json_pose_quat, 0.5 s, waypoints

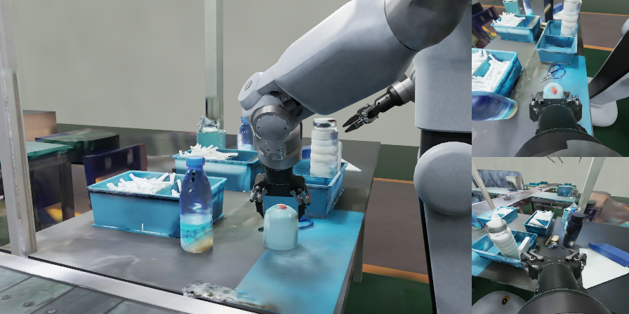R 299 -349 170, 79 19 -58, 25 -97 3, 102. L 311 231 62, 14 -56 -82, -97 -24 0, 70. Camera 52 1022 352, 41 -89 -20, -91 -41 0
{"right": {"position": [0.299, -0.349, 0.170], "rotation": [0.046, -0.880, -0.121, -0.457], "gripper": 0.102}, "left": {"position": [0.311, 0.231, 0.062], "rotation": [0.185, 0.749, -0.589, 0.239], "gripper": 0.070}}

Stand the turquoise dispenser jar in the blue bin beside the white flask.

{"left": {"position": [0.313, 0.214, 0.122], "rotation": [0.185, 0.744, -0.597, 0.234], "gripper": 0.029}}
